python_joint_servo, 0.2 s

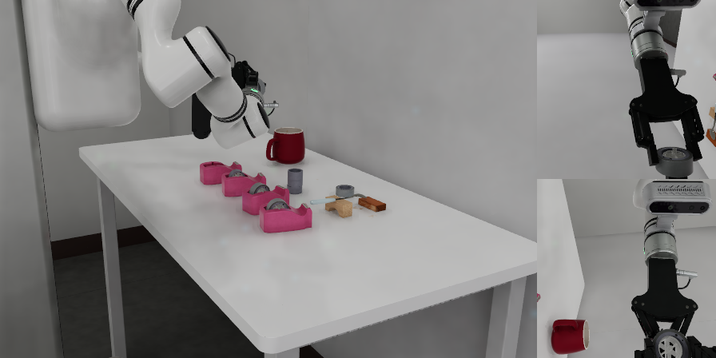R joints 19 96 36 75 13 40 -243, 357 28 245, 46 89 3, 3 -5 100, 42. L joints -11 -89 -62 -84 37 -40 196, 383 49 245, 47 -87 -17, -8 15 -98, 5. Camera -184 -1149 440, 42 86 -29, 90 -44 0
right.servo_j([0.331, 1.680, 0.624, 1.306, 0.223, 0.701, -4.236])
right.gripper.move(0.042)
left.servo_j([-0.187, -1.545, -1.077, -1.466, 0.637, -0.698, 3.429])
left.gripper.move(0.005)

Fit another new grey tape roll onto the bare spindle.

right.gripper.move(0.000)
left.servo_j([-0.151, -1.520, -1.092, -1.481, 0.627, -0.730, 3.437])
left.gripper.move(0.017)
